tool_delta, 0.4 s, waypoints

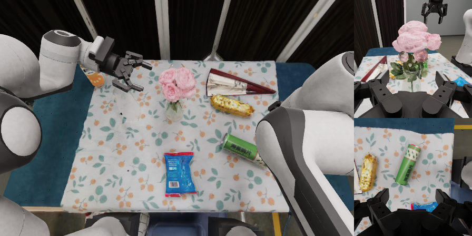R 270 549 161, 2 100 -1, -6 -1 -100, 85. L -107 598 392, 93 25 -27, -28 0 -96, 84. Camera 854, 0 93 37, 100 -1 0

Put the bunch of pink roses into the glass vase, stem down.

done
